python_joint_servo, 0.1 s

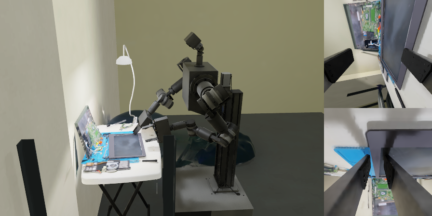R joints 143 -98 0 87 16 -91 88, 492 -55 28, 61 7 -79, -9 100 1, 22. L joints -52 -108 155 -94 118 63 8, 420 122 91, 97 8 -21, -21 -1 -98, 86. Torso joints 503. Base. Head 0 46. Camera 425 1774 871, -6 -94 -34, -100 7 0
right.servo_j([2.502, -1.713, -0.007, 1.521, 0.278, -1.590, 1.534])
right.gripper.move(0.022)
left.servo_j([-0.900, -1.885, 2.711, -1.645, 2.057, 1.098, 0.134])
left.gripper.move(0.086)
torso.move(0.503)
base.move(0.000, 0.000, 0.000)
head.move(0.000, 0.797)

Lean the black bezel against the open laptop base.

right.servo_j([2.503, -1.717, -0.006, 1.515, 0.283, -1.598, 1.530])
right.gripper.move(0.011)
head.move(0.000, 0.796)
